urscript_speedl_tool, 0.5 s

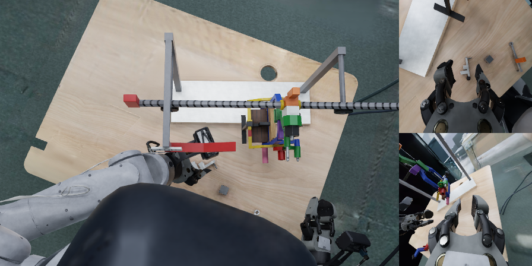R 279 932 -15, 12 17 98, 82 55 -19, 24. L 6 1001 88, 59 78 22, 40 -5 -91, 48. Camera 1092, 0 99 16, 100 0 0

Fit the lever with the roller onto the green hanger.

speedl(in_tool([0.000, 0.003, 0.000, -0.01, 0.00, 0.00]), a=5) # right
rq_move(203) # right
speedl(in_tool([-0.106, -0.008, 0.000, 0.21, -0.52, -0.15]), a=5) # left
rq_move(149) # left
